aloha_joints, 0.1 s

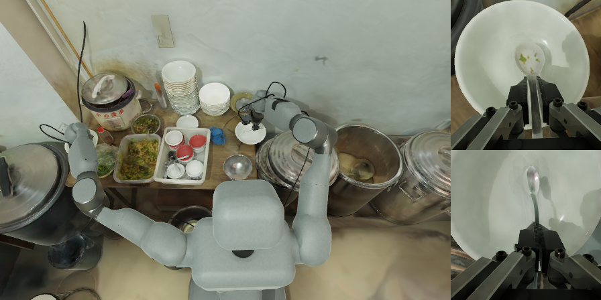R joints 53 80 -116 59 66 -26 -50, 669 -124 72, 21 -1 -98, 97 -7 21, 5. L joints -24 -30 61 -33 -135 35 -40, 612 796 82, 39 39 -83, 86 -48 18, 10. Camera -144 43 1189, 52 0 -85, -3 -100 -1
[-0.417, -0.526, 1.067, -0.585, -2.358, 0.614, -0.691, 0.10, 0.925, 1.397, -2.033, 1.035, 1.159, -0.446, -0.880, 0.05]

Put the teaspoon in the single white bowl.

[-0.398, -0.542, 1.073, -0.555, -2.354, 0.610, -0.668, 0.00, 0.898, 1.380, -1.998, 1.035, 1.126, -0.460, -0.870, 0.00]
